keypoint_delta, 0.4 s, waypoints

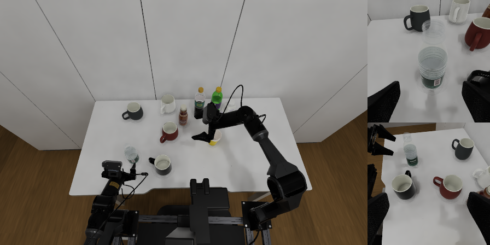R 72 698 417, -80 59 10, 13 1 99, 99. L -254 858 300, 6 55 84, 100 1 -7, 85. Camera 991, 2 85 53, 100 -2 0

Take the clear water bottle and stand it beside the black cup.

R500500500500500496501500505 L500491495506501498498503500
